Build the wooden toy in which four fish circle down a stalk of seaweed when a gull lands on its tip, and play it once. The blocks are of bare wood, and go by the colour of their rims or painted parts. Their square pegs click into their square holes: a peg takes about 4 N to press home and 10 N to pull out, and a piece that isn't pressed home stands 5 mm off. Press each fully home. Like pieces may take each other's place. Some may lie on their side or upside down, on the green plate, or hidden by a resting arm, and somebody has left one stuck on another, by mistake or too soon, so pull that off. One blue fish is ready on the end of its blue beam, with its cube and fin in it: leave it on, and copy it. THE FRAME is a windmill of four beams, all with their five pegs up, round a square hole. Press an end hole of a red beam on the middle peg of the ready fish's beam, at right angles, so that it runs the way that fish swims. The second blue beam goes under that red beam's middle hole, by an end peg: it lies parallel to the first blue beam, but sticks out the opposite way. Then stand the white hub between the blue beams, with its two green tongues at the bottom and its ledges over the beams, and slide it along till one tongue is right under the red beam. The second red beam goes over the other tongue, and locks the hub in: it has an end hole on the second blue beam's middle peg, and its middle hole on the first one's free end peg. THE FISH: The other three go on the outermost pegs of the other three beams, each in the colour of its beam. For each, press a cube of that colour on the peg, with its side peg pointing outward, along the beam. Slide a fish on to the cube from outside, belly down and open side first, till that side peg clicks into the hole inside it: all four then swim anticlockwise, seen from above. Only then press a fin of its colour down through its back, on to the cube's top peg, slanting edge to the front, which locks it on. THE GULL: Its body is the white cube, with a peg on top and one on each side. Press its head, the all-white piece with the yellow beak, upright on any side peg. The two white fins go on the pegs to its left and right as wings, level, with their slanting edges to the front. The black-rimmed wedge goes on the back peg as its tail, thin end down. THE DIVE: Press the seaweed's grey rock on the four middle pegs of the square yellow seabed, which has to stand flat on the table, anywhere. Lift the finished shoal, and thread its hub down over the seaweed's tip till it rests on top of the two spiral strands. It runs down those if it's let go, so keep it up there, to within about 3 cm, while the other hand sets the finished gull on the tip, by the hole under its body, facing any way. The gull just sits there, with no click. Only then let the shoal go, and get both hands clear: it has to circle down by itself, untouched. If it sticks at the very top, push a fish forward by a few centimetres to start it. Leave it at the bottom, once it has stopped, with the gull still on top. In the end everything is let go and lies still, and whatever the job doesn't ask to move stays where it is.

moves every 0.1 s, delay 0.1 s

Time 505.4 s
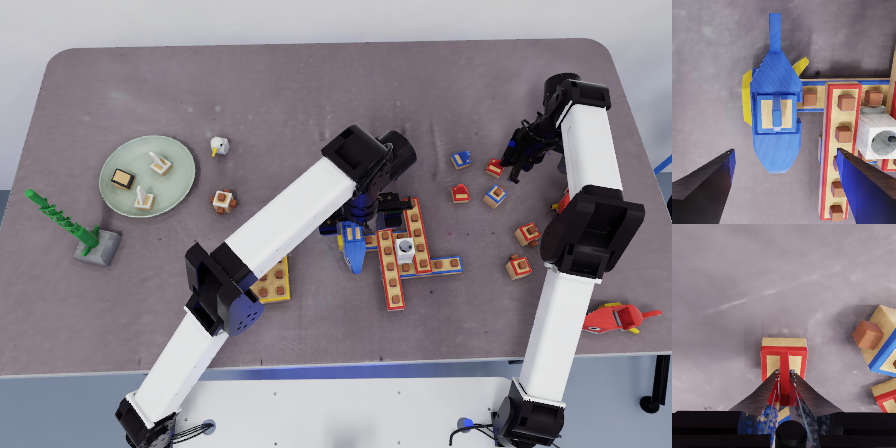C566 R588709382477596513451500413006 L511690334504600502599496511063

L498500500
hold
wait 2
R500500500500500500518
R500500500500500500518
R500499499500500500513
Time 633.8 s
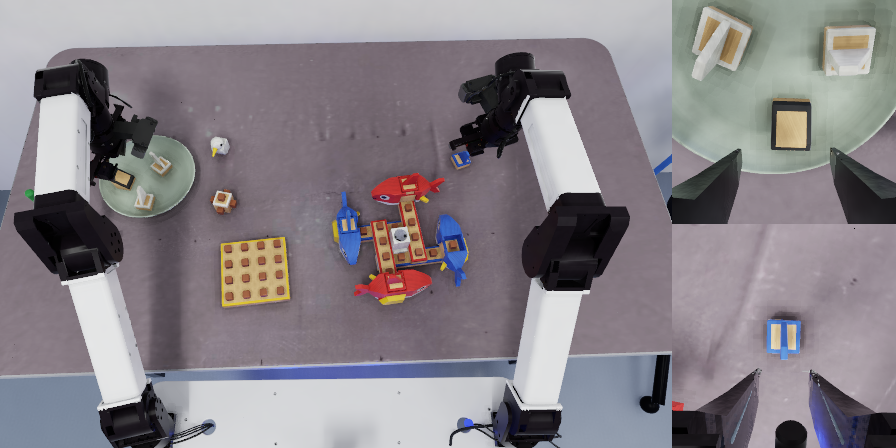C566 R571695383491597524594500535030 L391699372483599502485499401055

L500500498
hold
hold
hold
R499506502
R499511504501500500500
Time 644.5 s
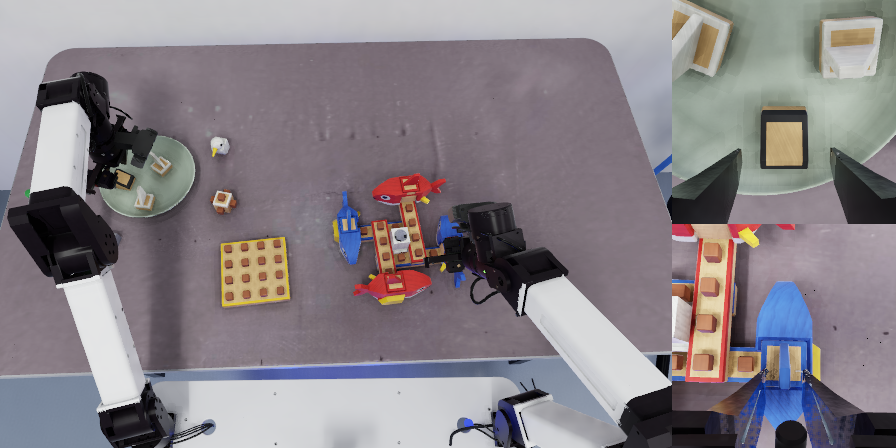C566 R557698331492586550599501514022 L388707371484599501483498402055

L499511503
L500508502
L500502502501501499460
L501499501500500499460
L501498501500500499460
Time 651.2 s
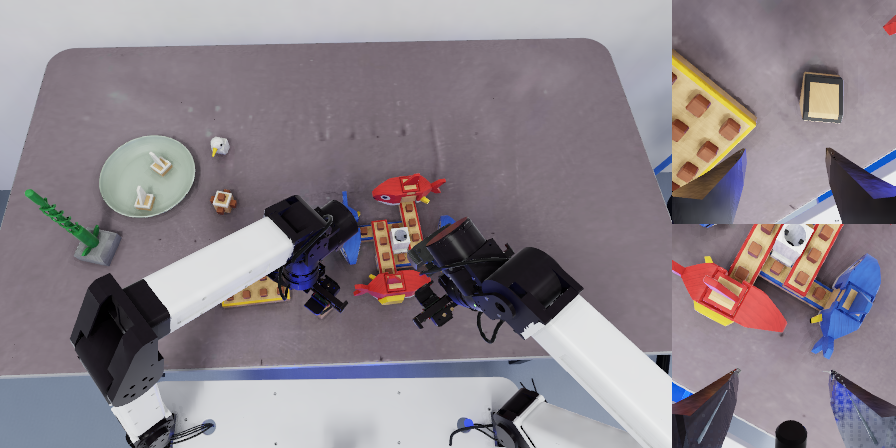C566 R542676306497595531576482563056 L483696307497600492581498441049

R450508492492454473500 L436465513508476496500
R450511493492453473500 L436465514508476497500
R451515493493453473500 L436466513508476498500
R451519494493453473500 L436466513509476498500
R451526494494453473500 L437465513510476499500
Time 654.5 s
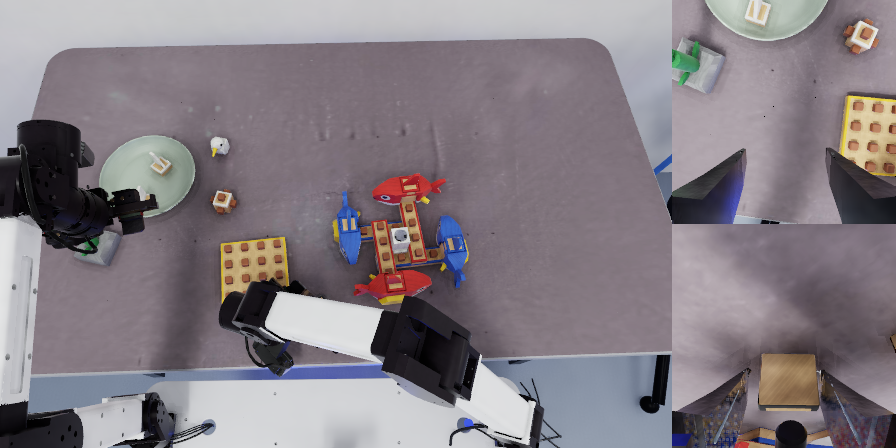C566 R495714306536587535429501570038 L419660322498597525597496522049

R499499501500500501470
R499499501500500501470
R499499501500500501470
R499499501
R498499501
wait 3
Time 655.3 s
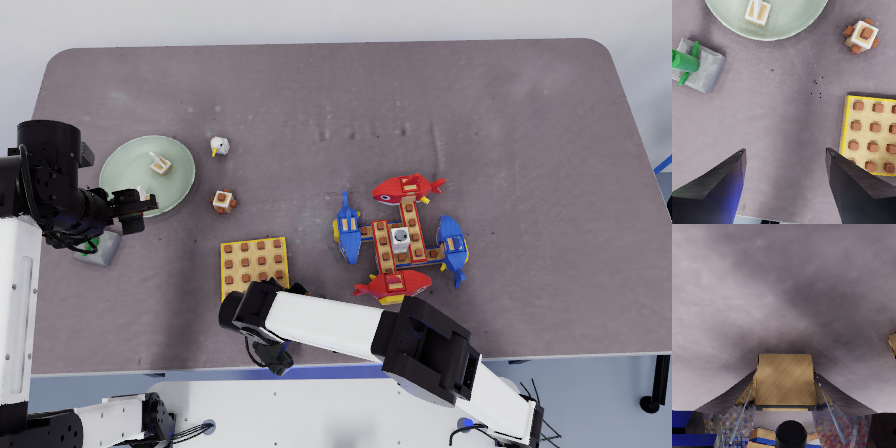C566 R495714306535587535429501570031 L419660322498597525597496522049

hold
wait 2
R501495499 L503505507501501501529
R501491499 L506511514503503501529
R503479502499502504490 L514524526505507501517
R504471505498505508490 L520533534506510502500
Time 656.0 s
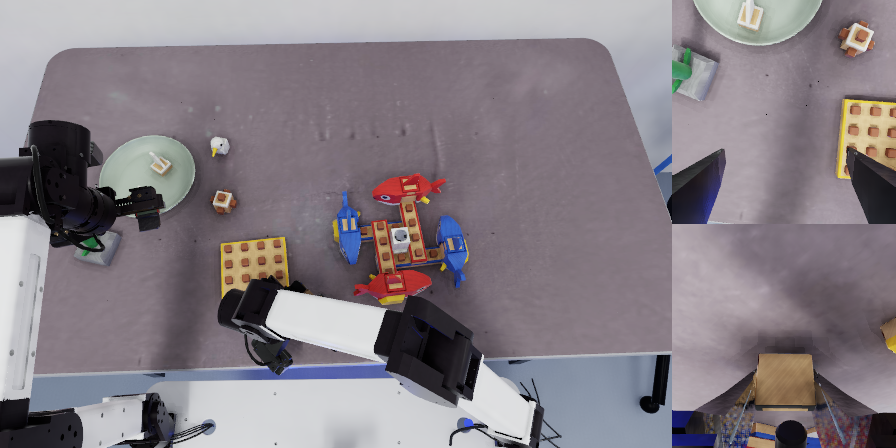C566 R495712306534587535429499570031 L421663324499596527598496519076

R508462516497511519490 L525541541506513502500
R512459525497516528490 L526544544507514503500
R515459536499519537490 L527546544507515503500
R516463540501520542490 L528546544507515502500
R517473540503518542490 L526543541507514502500
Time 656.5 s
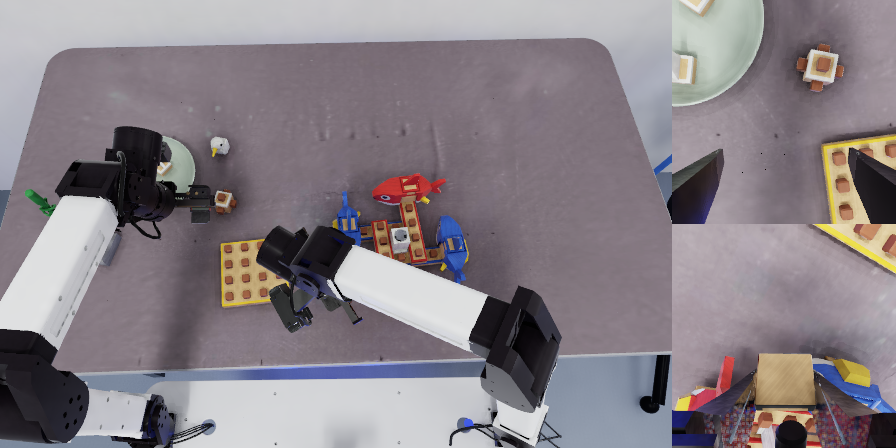C566 R501693317505596529452477585031 L433685342503594533600498497077

R516479539506515540490 L525541537506513502500
R511489527506510528490 L518529526504509501500
R508495518505507518490 L512521517502506501500
R501498508502503509490 L506509508501503500500
R498498504501501504490 L503504504
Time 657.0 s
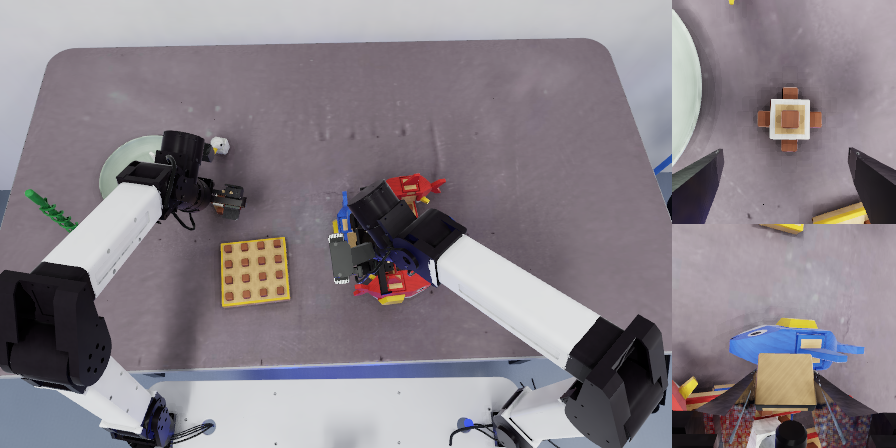C566 R511687330470588537484457589031 L441700353506593537598500482077

R496497502 L501500502
R496498502
R496498502
R496498501
R497498501
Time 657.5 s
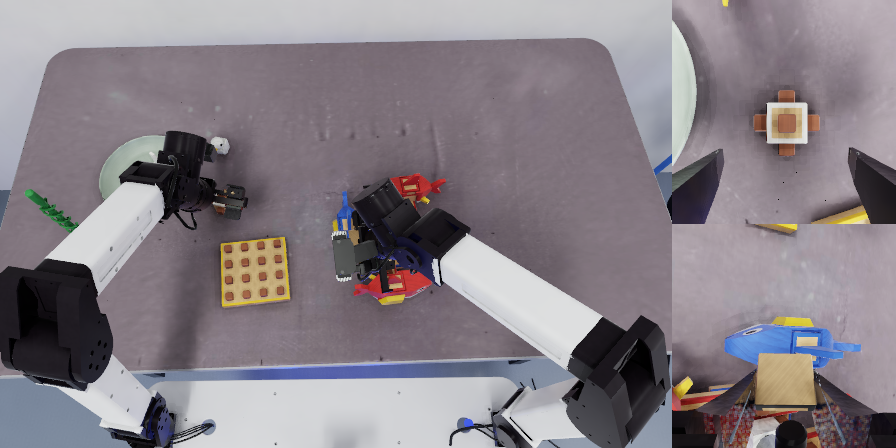C566 R511687330469587537485457589031 L442701354507593537598500481077

R498499500
hold
hold
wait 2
L501504503
L502509506
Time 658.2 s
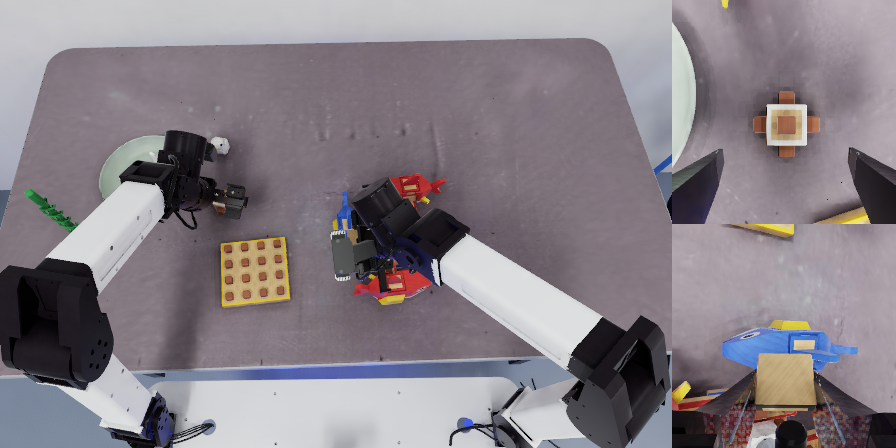C566 R510687330468587538486456589031 L442701354507593537598500481077

L502518509
L503523512501500500500
L503523510
L502521507
L501515504
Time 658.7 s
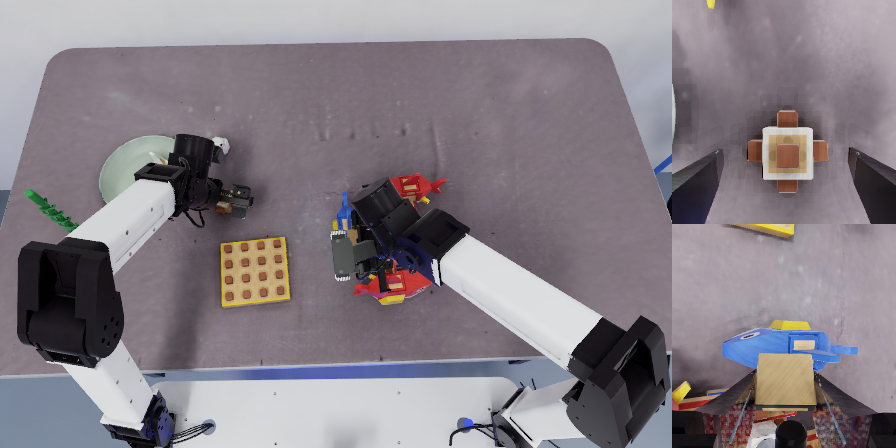C566 R510687330468587538486456589032 L443709359507592538598500481077

L501511502
L501506500499500500460
L501503499499500500460
L500502498499500500460
L500501498499500500460
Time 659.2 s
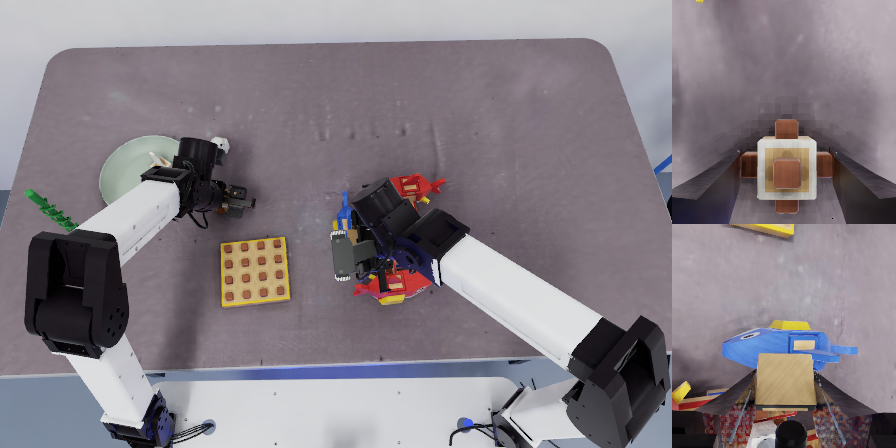C566 R510687330468587538486456589032 L443713360507592538598500481053

L500501499499500500460
L500501498499500500460
R500493502501500503490 L501495498
R500485504502500505490 L501490497499501500490
R500466509506500509490 L512475495503511500490
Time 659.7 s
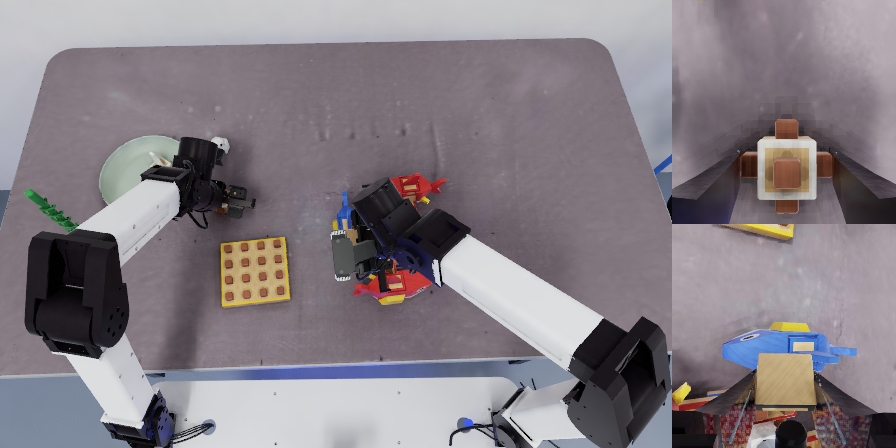C566 R510685330466586538486456589032 L443712359507593537598500481053

R500452514508500512490 L522463495507520499490
R500444516510500514490 L541454490515535498490
R501445516510500514490 L555453485520545497490
R501460512508500510490 L562452482525551497490
R501472509506500506490 L564452482528552498490
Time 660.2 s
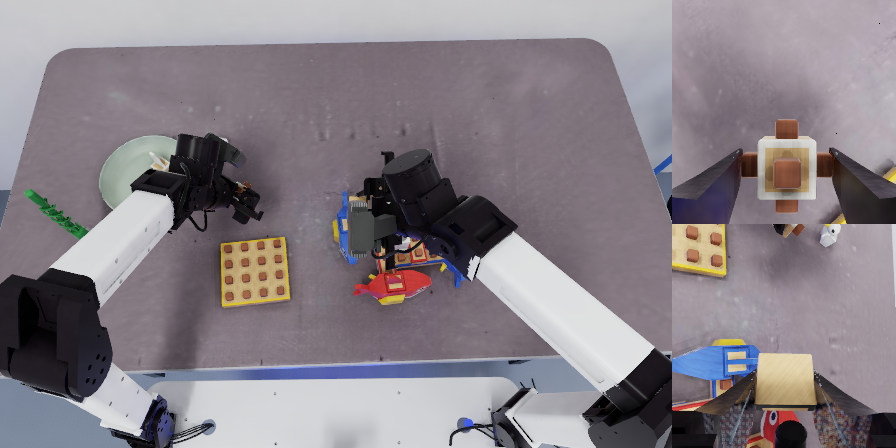C566 R510664337451572549498443582032 L459694355529584546580505440053

R501487504503500502490 L562452481531551499490
R501494502 L562452481534550499490
R501498501 L560454481534546499490
R501498501 L558456481534542498490
R501498501 L548463483526530498490
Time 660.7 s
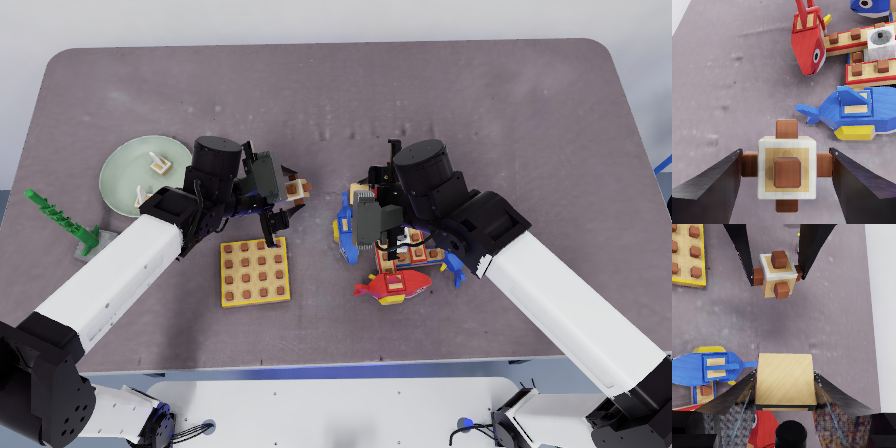C566 R509659338449569551500440580032 L487673346567560543518543411053

R501498501 L540469486519520498490
L526481491509510498490
L517489494503504499490
L508496498
L503498499
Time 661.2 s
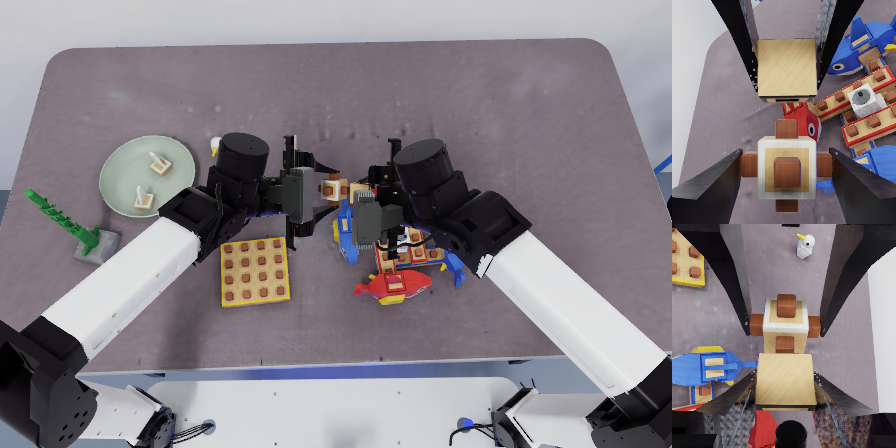C566 R509659338448569551500440580032 L502664341578550537499560420053

hold
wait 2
L500498499
L500498498499499499490
L501497498
L503497498
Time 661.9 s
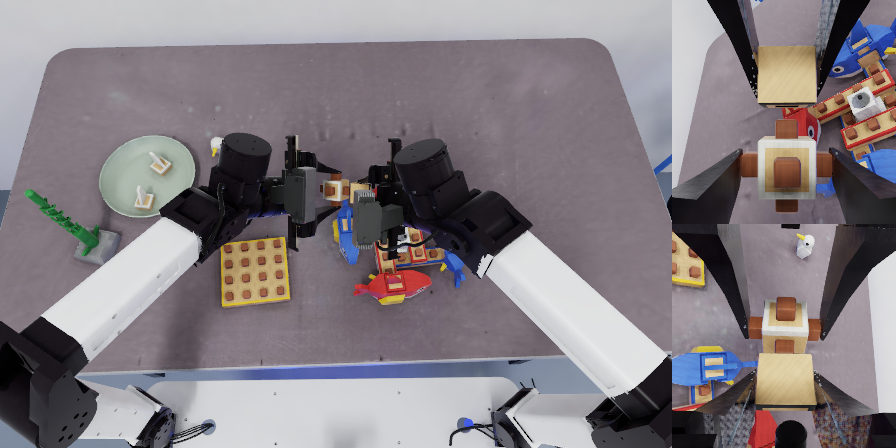C566 R509659338448569551499440580032 L502663341578550537499560420053

L505498498
L505497498
L505496498
L506496498
R498500499500499501490 L509494494500502498490
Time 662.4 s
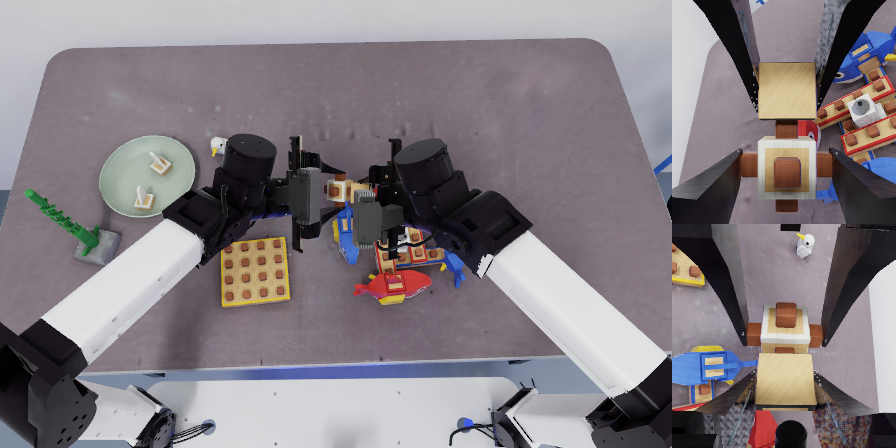C566 R510659338449569551500440580032 L504662340578550537500560420053

R496500498499498502490 L511491491501504496490
R492500497499497503490 L514487487501508494490
R489500495499495503490 L518483483501511492490
R486500494499494504490 L522479478501514491490
R483501492498493505490 L526475474502516489490
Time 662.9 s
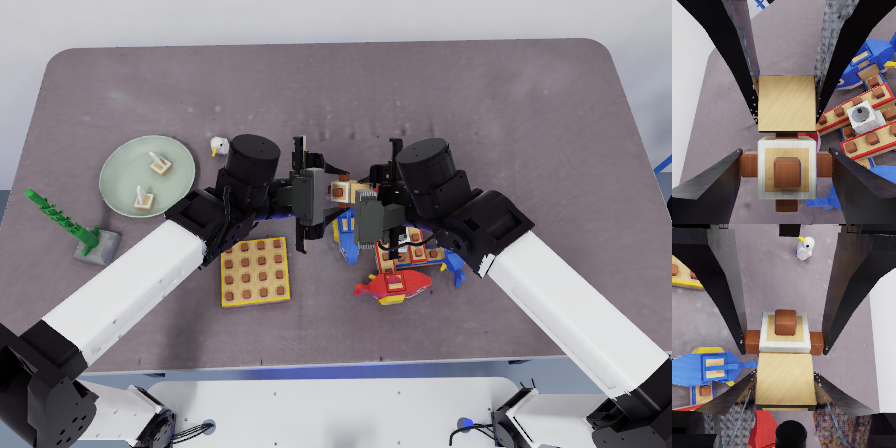C566 R510658338447568551500440580032 L505661339579549536500559420053

R481501492498493505490 L527475473502517489490
R479501491498492506490 L529473472502518488490
R480501491498492506490 L528473472502518488490
R480501491498491506490 L527474473502517488490
R480500491498491505490 L527474473502517488490
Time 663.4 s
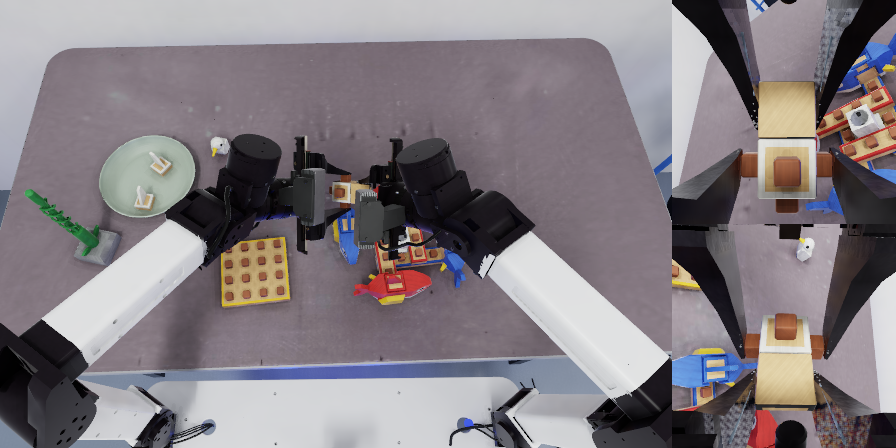C566 R510658338447568551500441580032 L506661339579549536500559419053

R480500491498491505490 L527474473502517488490
R480501491498492506490 L527474473502517488490
R480501491498492506490 L527474473502517488490
R479501491498492506490 L527474473502517488490
R479501492498491506490 L527474473502517488490
R492501497499497502490 L511490489501507495490
R504501502500502499490 L494505505500496503490
R503501501 L496503504500497502514
R502501501 L498501502500498501514
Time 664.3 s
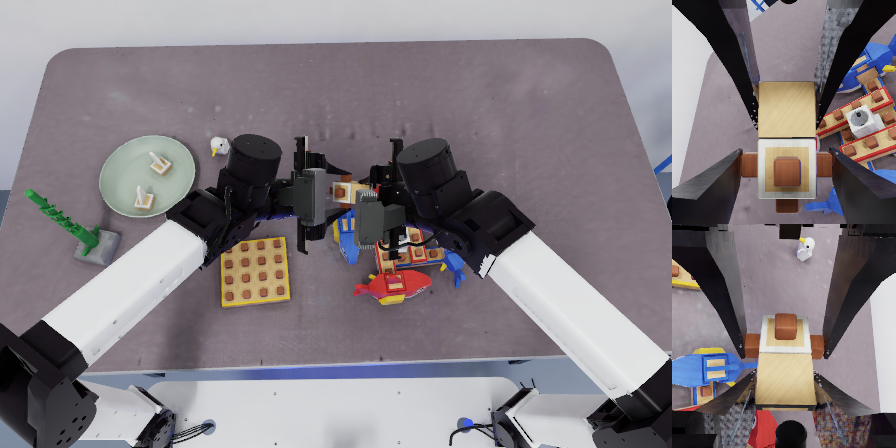C566 R510658338447568551500441580032 L506661339579549536500559419054

L499501500500500500513
hold
hold
hold
hold
hold
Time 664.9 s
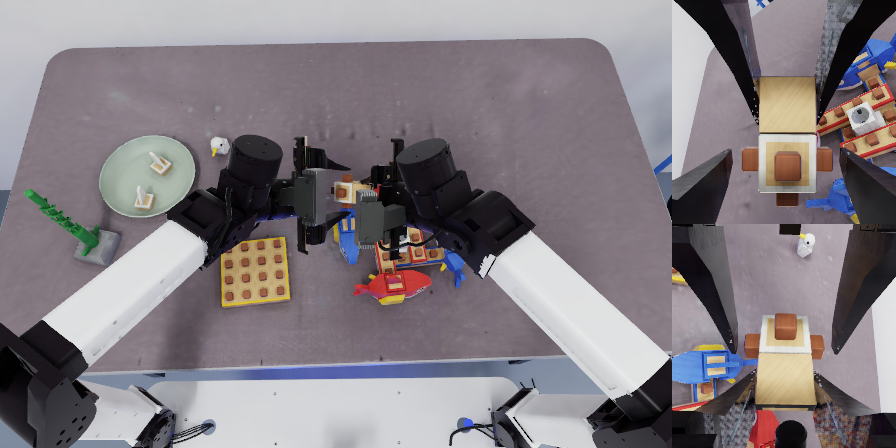C566 R510659338449569551500441580032 L506661339578550537500559419067

hold
hold
L496497497
L492495494
L479492493496497501500
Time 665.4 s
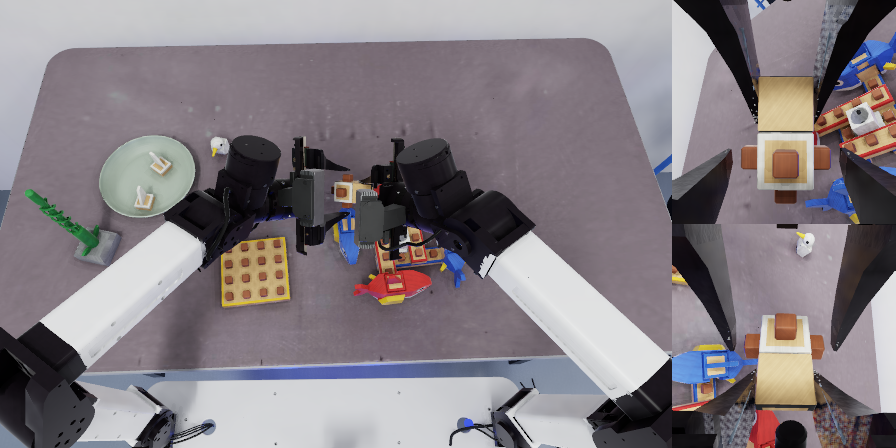C566 R510659338449569551500441580032 L505660338579549537500560420067

L468493493491494501500
L455505503480481500489
L449515512471471499489
L443527522465461498493
L441530527463456497500
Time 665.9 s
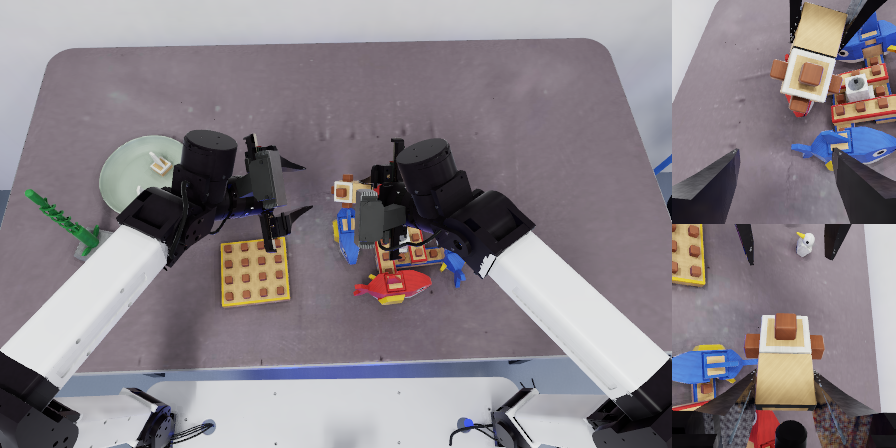C566 R510659338449569551500441581032 L487661340569559543523538411057

L440532529464452497500
L440531528465451496500
L440531527468450496500
L439531527470449496500
L439531527472447497500
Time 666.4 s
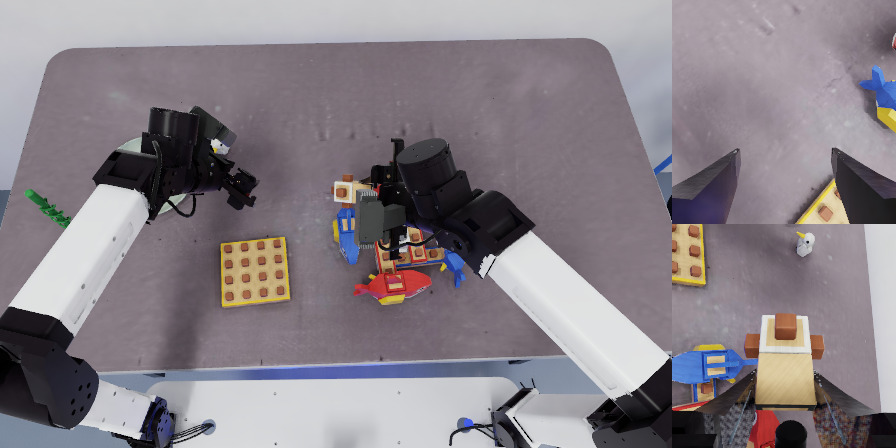C566 R510659338449569551500441581032 L459675355538580546583492444056

L438531526474446498500
L438532525476445499500
L438532524477445500500
L438531523479445502500
L439531521480446503500
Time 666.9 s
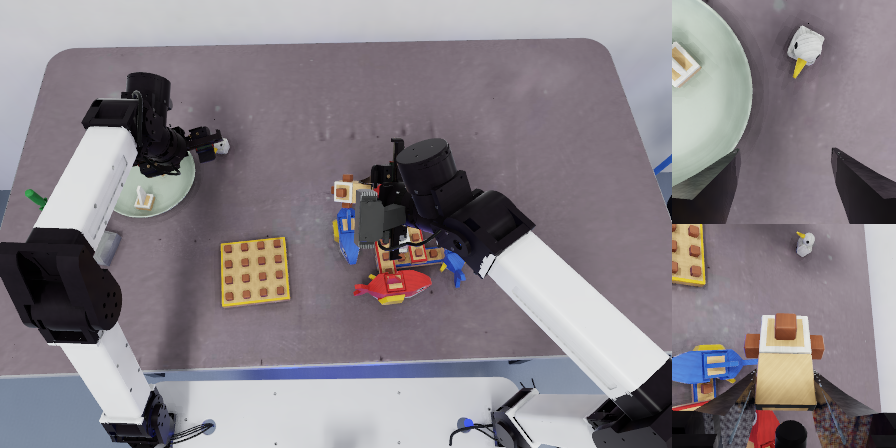C566 R510659338449569551500441581032 L431689369508595531594483530056

L447527517484453504500
L454524514486460505500
L470515509491474504500
L482511504494485504500
L491505499496494503500
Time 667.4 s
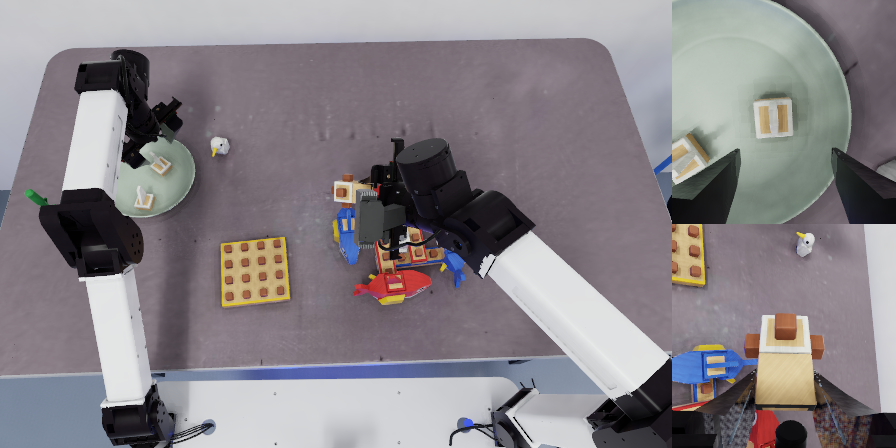C566 R510659338449569551500441580032 L411699380492599513561495579056

L495504496497497503500
L496503495497499502500
L496502496498499502500
L496502497498500502500
L497503496498500502500
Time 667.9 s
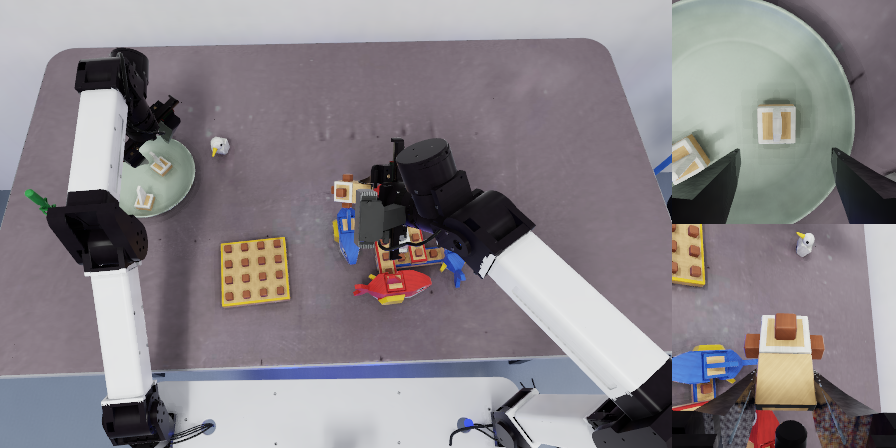C566 R510659338449569551500441580032 L410699380491599511557496582056

L497502498
L498501499
hold
hold
hold
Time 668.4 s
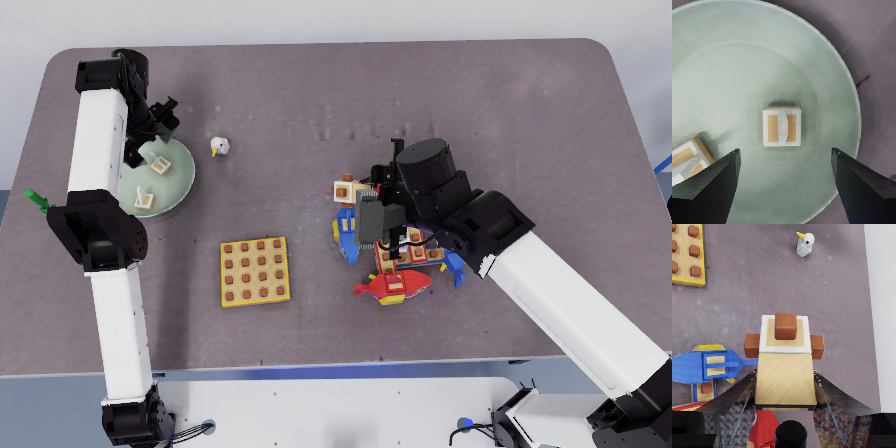C566 R510659338449569551500441580032 L409700380489599510557498582056

L499506500
L499511501
L497519504499500500500
L496523505499500500500
L496525504
L497523503
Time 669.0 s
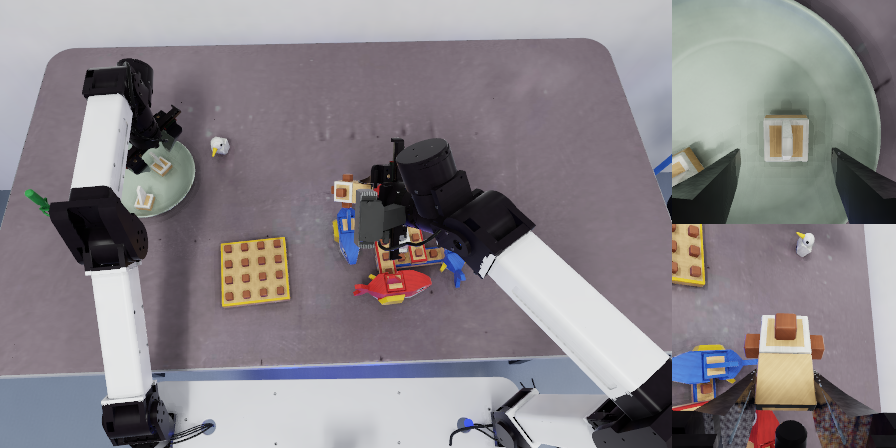C566 R510659338449569551500441580032 L408708380489599506556501583056

L498515503500500500500
L499508503
L499503502501500500460
L500501501501500500460
L500499501501500500460
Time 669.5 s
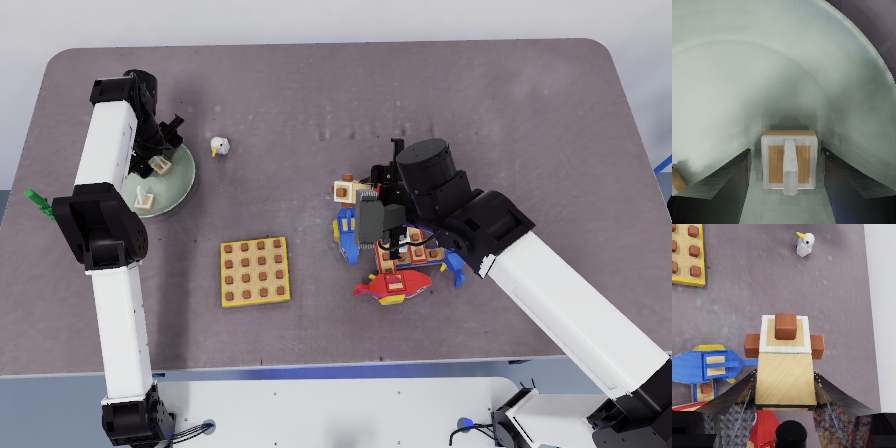C566 R510659338449569551500441580032 L407714380489599505556502583037

L500497502501500500470
L500497502501500500470
L500497502501500500470
hold
hold
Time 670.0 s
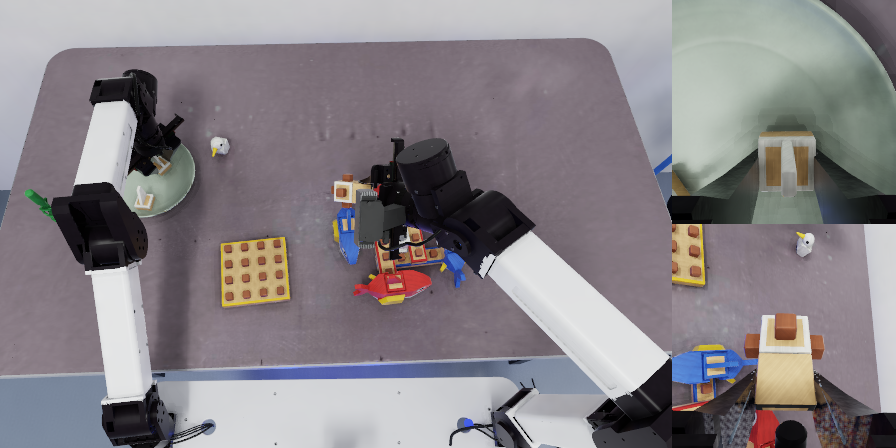C566 R510659338449569551500441580032 L407714380489599506556501583031

R499499492505492499490 L500494499
R498498483510484497490 L500489498
R497497465518469495490 L506478496500505499490
R498498452525460493490 L511471494501510498490
R499500446529457493490 L528468484501522494490
R500500446530458494490 L542469474502532492490
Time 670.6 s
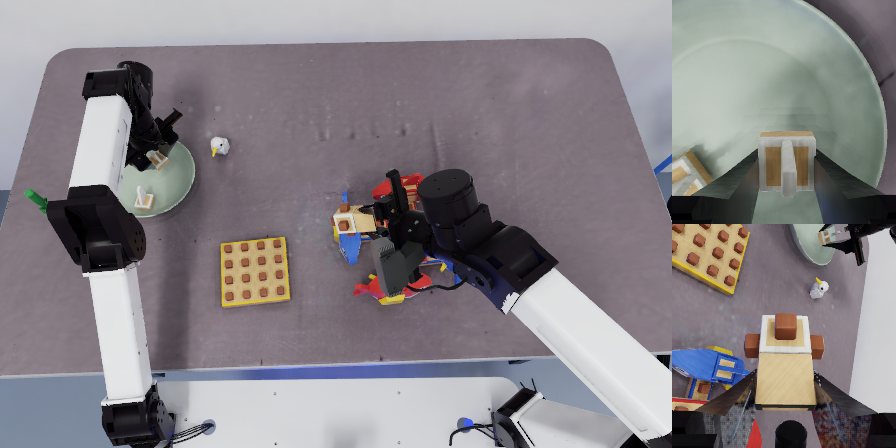C566 R511659325435562544469426559031 L409706378491599507563500578031

R500500460523468496490 L554468466503540489490
R500500472516478498490 L561465462505545488490
R500501486508489499490 L562464459505547488490
R500501493503496500490 L561464458506547488490
R500501497 L561465457506547487490
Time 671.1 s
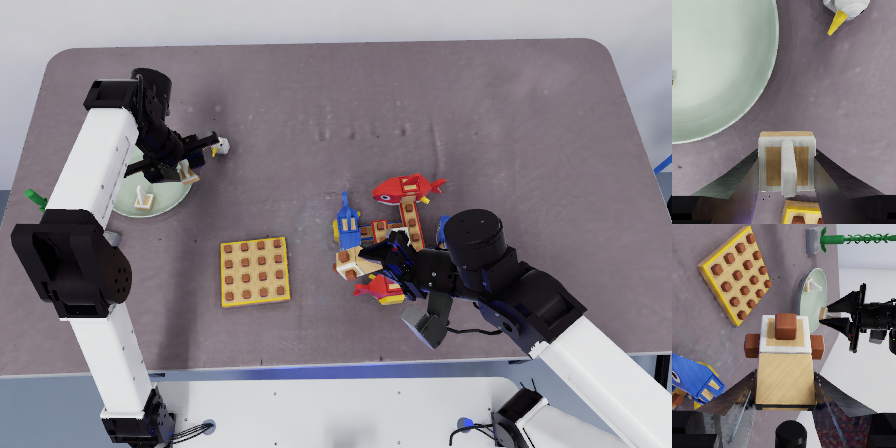C566 R511659311423554533451416523031 L434689360513599510595485526031

R500501498 L562464454506547487490
L561464454508546486490
L561463453509546486490
L561463454509545485490
L561463453509545484490
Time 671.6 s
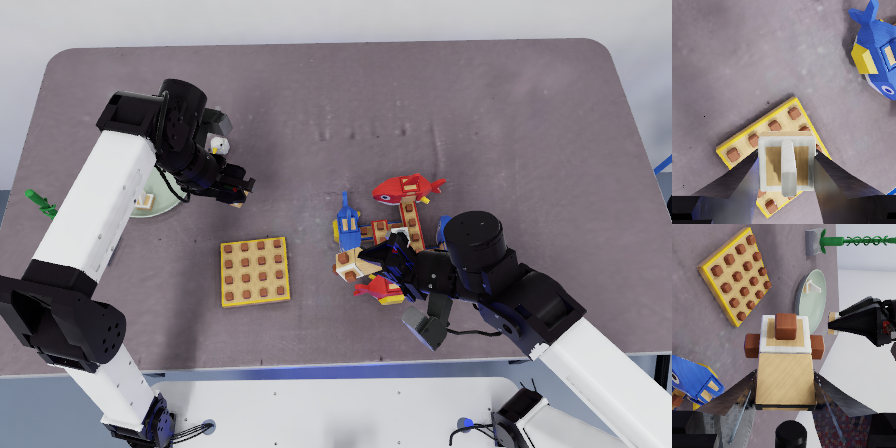C566 R511659310423554533451416522031 L461672339536593504584469455031

L561462453511544483490
L560460453512544482490
L559462455512541482490
L558465457511539482490
L547479466508528485490
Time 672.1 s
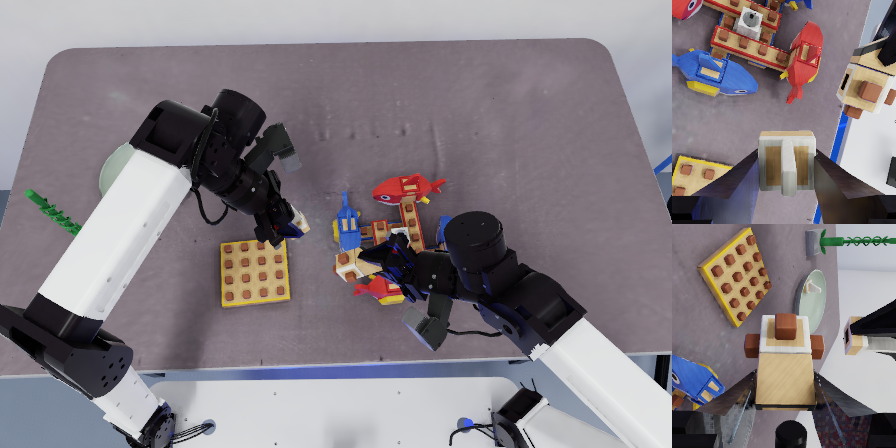C566 R511659310423554533451416522031 L489656319555583488529468410031

L537492474505519489490
L522502486502509494490
L513504491501504496490
L506502496500502497490
L505498497500501497490
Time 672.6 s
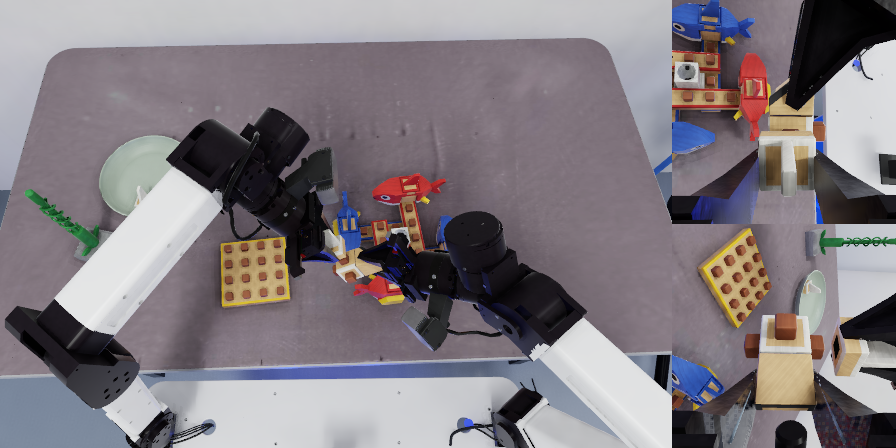C566 R511659310423554533451416522031 L501655310559579481505472404031

L504497498499501497490
L503497498499501497490
L503496497499501497490
L503496497499501497490
L503497498
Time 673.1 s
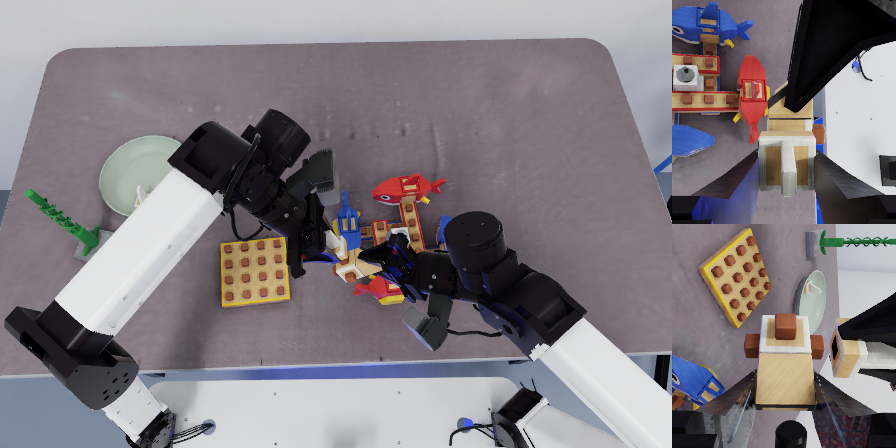C566 R511659310423554533451416522031 L501655310559578480505472404031

L502498499
hold
hold
hold
L500501500
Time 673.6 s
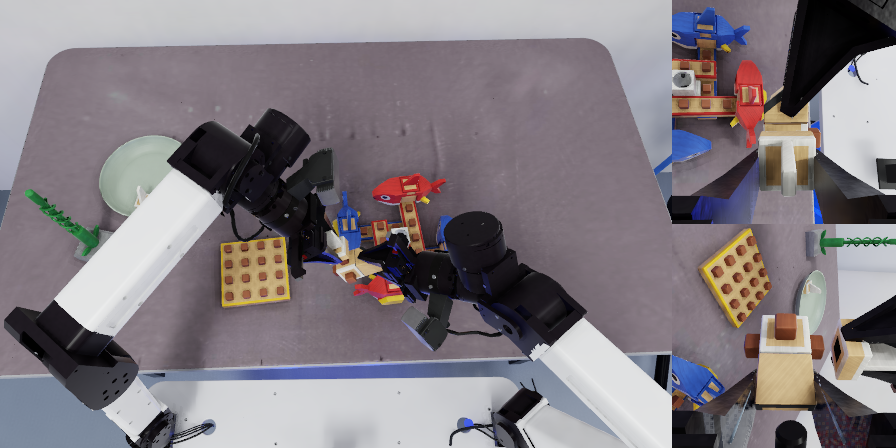C566 R511659310423554533451416522031 L502654310561577480504472404031

L499502500
L500504499
L501505499
L502505499
L503505499
L503505499
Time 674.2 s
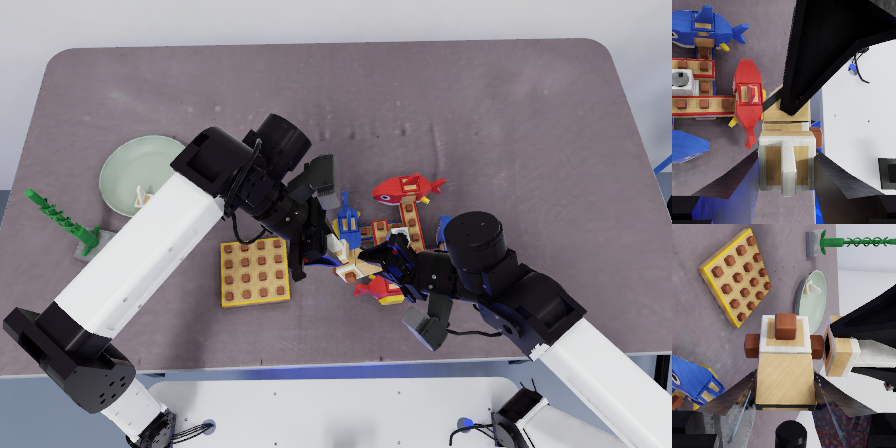C566 R511659310423554533451416522031 L502656309561577480503472404031

L503505499
L502504499
L502503499501499501490
hold
hold
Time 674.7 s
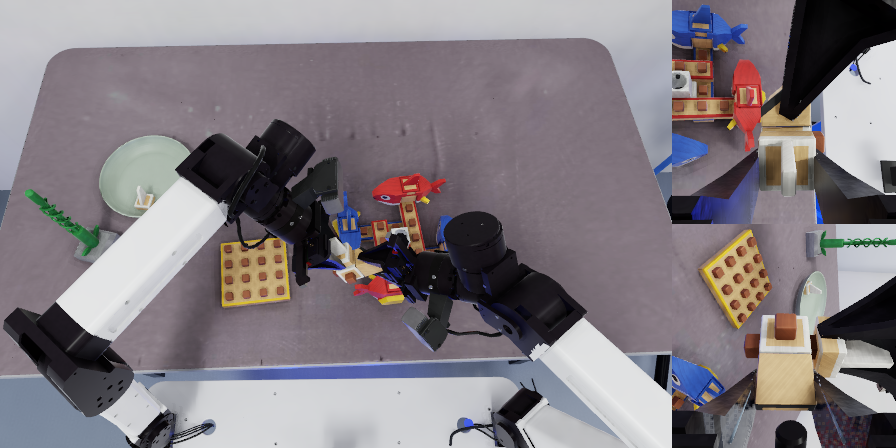C566 R511660310423554533451416522031 L503658309561577480503473404031

hold
hold
R498495500501499501490 L501501500
R496492499502498503490 L503501500500500499490
R493485497503495506490 L505502499499501498490
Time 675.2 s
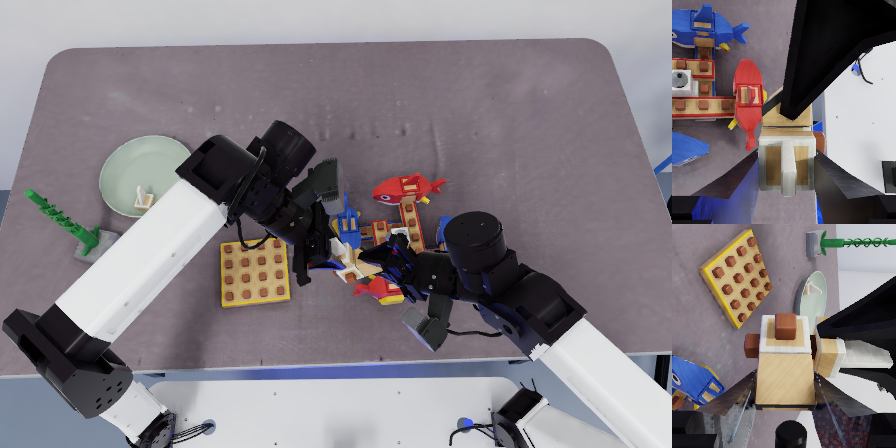C566 R511660310423554533450416522031 L503658309561577481504473404031

R489479496505493508490 L508502497499502498490
R485473494506492511490 L510503496498503497490
R482467493507490513490 L512503495498503497490
R481465492507489514490 L512502495498503496490
R479461491508488515490 L513502494498503496490
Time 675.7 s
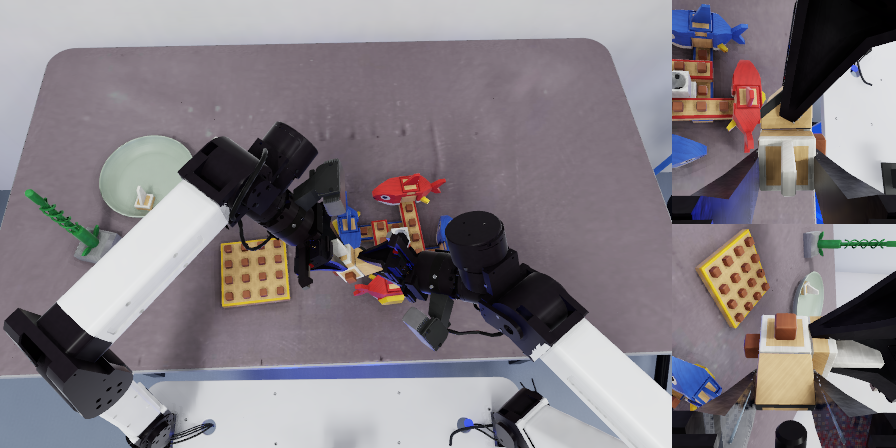C566 R511659310422553533451415521031 L504658308561577480504472404031

R479461491508488515490 L513502495498504496490
R479462491507488515490 L512502495498504496490
R479462491507488515490 L512501494498504496490
R479461491508488515490 L512501494499503496490
R479461490508488515490 L512501495498503496490
R480461491508489515490 L513501495498504496490
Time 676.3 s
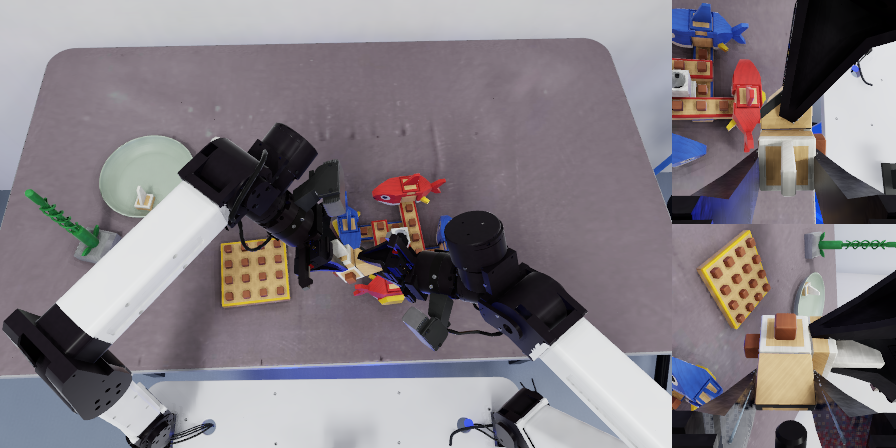C566 R511659310422554532451416521032 L504659308561577480504472404031

R480461491508489515490 L513501495498504496490
R480461491508489515490 L512500495499504496490
R480461491508489515490 L512500495499504496490
R492484496503496506490 L505500498499501498490
R505507502499503497490 L498501500500499501490
R504504502 L499501500500499501515
R501501502500501499490 L499501500500500501515
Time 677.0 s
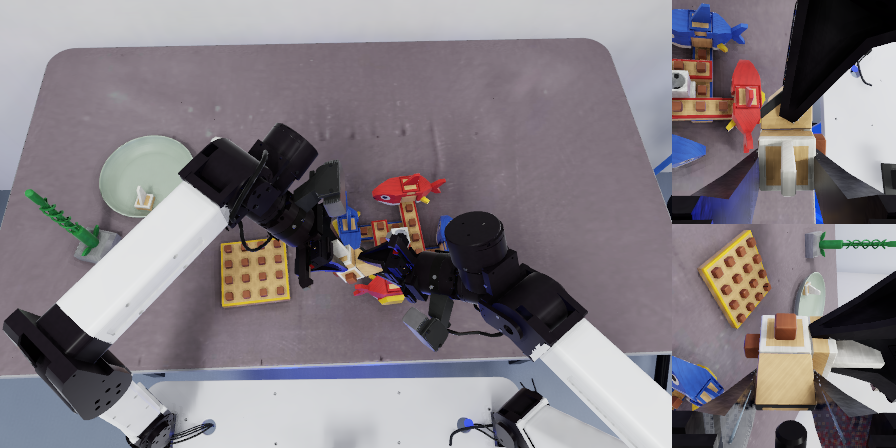C566 R511659310422554533450416521032 L504659308561577480504472404031

L499500500500500501513
hold
hold
hold
hold
hold
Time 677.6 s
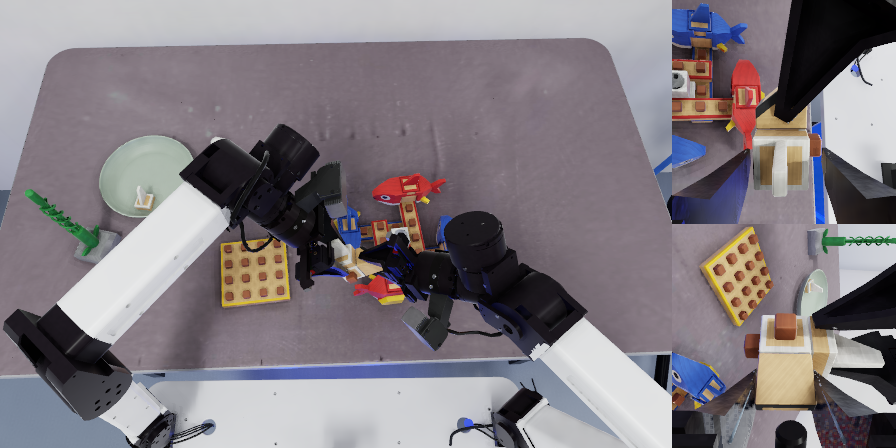C566 R511660310423555533450416522032 L504659308561577480504472404044

hold
hold
L496497501
L493494501
L484488505499499501500
